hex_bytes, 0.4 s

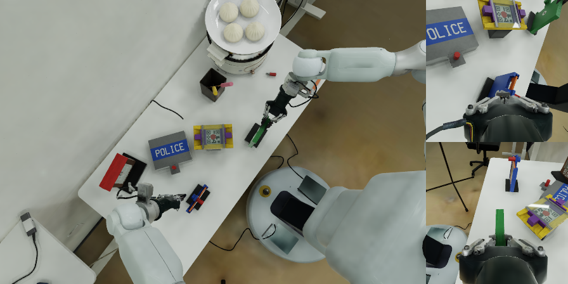R 200 1022 229, -39 70 -59, -84 -1 55, 18. L -109 997 -37, 46 87 20, 89 -43 -16, 0. Camera 1176, 0 99 17, 100 0 0

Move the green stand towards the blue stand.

7867FC8898027F37FAFFF800800800800800800FFF
